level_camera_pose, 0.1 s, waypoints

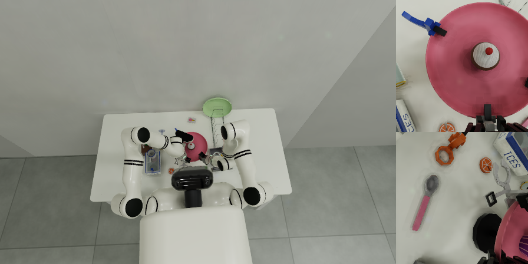R 3 1323 514, -36 84 40, -57 -54 62, 6. L -93 1296 492, 5 99 16, 92 1 -38, 23. Camera 1438, -1 89 46, 100 1 0
R501831378464584540443446562006 L477824373505599516592501462023

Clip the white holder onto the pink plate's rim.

R501831378464584540443446562000 L477824373504599515592502462025
